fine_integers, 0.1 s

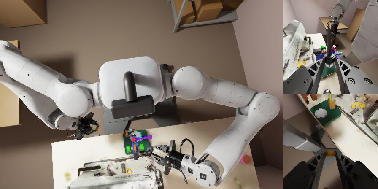R 123 -247 70, 28 41 -87, 81 -59 -2, 28. L 257 43 251, -33 -76 -57, -94 33 10, 28. Camera 113 18 1047, -16 2 -99, 14 99 0
12323,-24732,6960,-25151,-12798,-6491,2825,25686,4265,25061,13418,-17873,5814,2779

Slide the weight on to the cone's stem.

12323,-24732,6960,-25170,-12789,-6488,0,25576,4681,24954,13907,-17576,5196,0
